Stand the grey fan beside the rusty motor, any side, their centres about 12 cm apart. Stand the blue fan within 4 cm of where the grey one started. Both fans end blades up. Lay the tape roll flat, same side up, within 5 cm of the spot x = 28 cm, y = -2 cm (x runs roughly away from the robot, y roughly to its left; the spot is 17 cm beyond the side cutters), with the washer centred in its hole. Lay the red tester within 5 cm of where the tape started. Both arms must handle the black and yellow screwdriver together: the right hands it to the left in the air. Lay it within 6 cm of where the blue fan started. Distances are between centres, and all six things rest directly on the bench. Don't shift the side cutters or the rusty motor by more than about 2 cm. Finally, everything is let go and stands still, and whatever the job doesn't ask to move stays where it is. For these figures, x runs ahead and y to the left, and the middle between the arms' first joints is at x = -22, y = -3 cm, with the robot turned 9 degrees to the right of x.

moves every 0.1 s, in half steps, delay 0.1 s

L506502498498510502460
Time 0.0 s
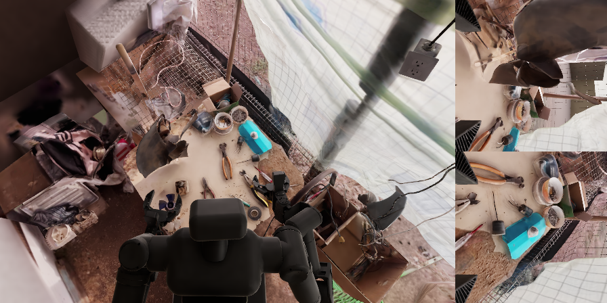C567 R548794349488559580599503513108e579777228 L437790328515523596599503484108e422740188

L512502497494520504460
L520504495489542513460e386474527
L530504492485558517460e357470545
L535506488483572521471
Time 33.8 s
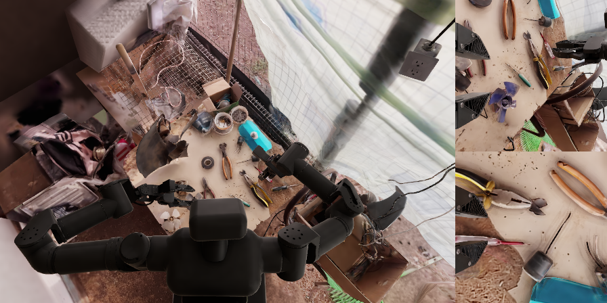C567 R549828358483597515566500575032e605745294 L466796319576564511513501401047e361719258

R526496496
R508498499
hold
hold
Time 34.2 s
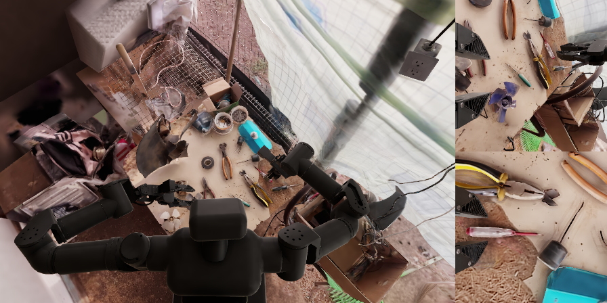C567 R554827357484598514567500574032e608742292 L466796319576564511513501401047e361719258

hold
R500510502502502500500
R500522502
R496536500498504500500
R492546503
R492542503e493504508
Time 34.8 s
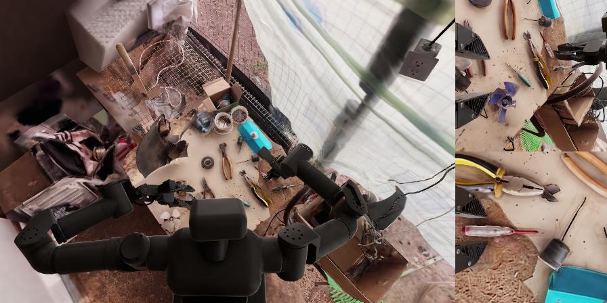C567 R554833358485598515569499572032e607744292 L466796319576564511513501401047e361719258

R494534498e497496508
R500524504
R500520504
R498512502500502500468
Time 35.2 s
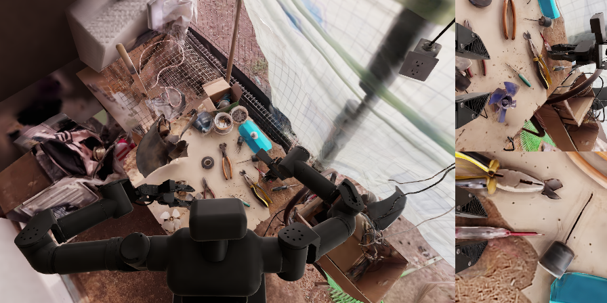C567 R553839358485598515569500572032e605745294 L466796319576564511513501401047e361719258

R498506500500502500468
R498502500500500500477
R500500500500500500487
R500500500500500500487
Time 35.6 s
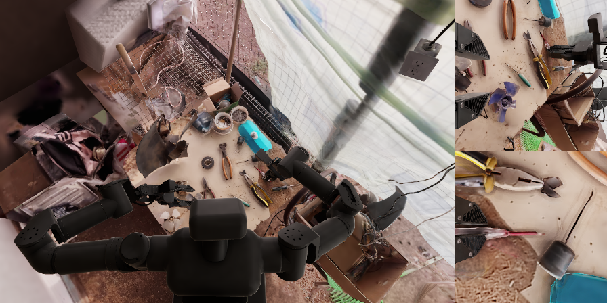C567 R553839359485598515569499572014e605745294 L466796319576564511513501401047e361719258

R500500500500500500487
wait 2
R500486500
R500472500
R496448498502496500490
R496432494502492500490
R488450469502474502490
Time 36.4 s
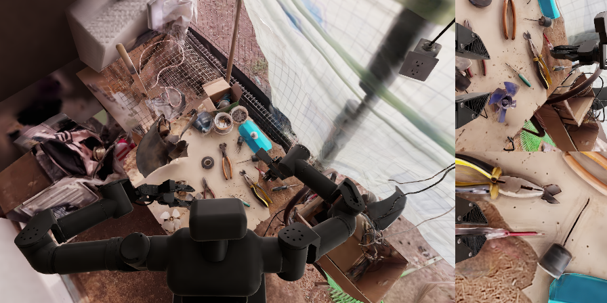C567 R552831357485598514568500574014e607741293 L466796319576564511513501401047e361719258

R480476445502458500490e533452482
R474498409500442498490
R467500396500432498490
R466500382500430498490
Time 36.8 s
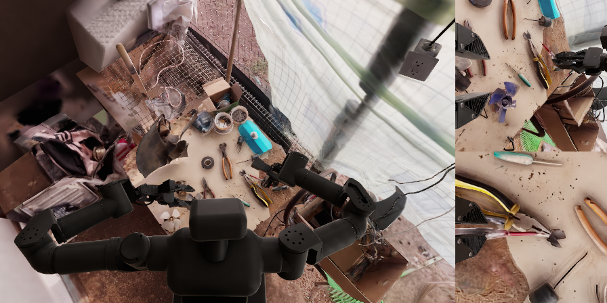C567 R548828345481598509541499591014e612735290 L466796319576564511513501401047e361719258

R464500380498428500490
R466502384498432500490
R469502390498436498490
R474514411498450500490
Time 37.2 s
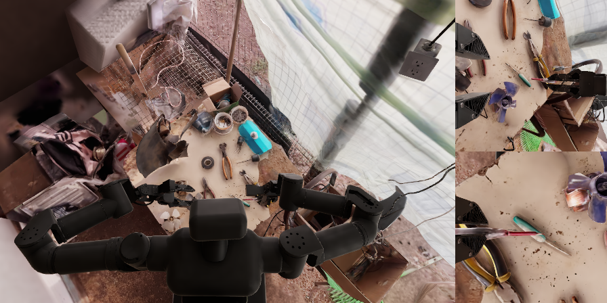C567 R540828320480598498486499599014e616729284 L466796319576564511513501401047e361719258

R482528435498464500490
R496540466498484498490
R497546486
R500538498
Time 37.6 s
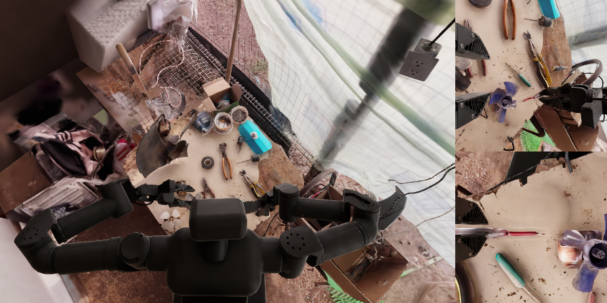C567 R537835312480598495471499596014e616731283 L466796319576564511513501401047e361719258

R500526496e498516496
R500512498500498502514e500510494
R500504498498500502512
R502500500500500500510
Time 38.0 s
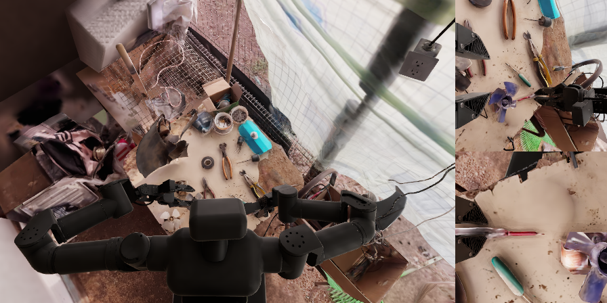C567 R537839311480598494470500595021e616733284 L466796319576564511513501401047e361719258

hold
hold
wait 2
R502488500
R502478502
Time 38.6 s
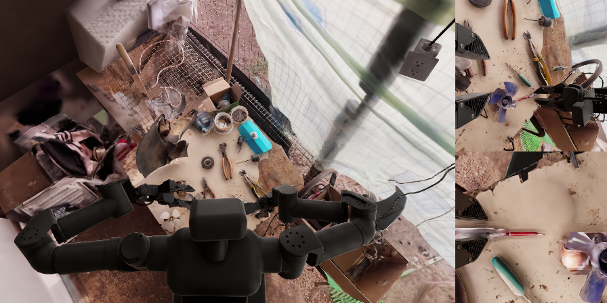C567 R537838311480598494470500595024e616732283 L466796319576564511513501401047e361719258

R511462509500500498512
R517448519500500498512
R541460543500502496509
R560478560499502492500
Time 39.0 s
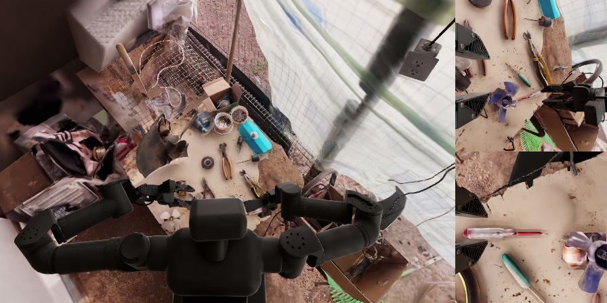C567 R540831313481598493469501595034e618729281 L466796319576564511513501401047e361719258

R583490579497504488500
R590490588497502488500
R598488596499504486500
R596488592497504486500
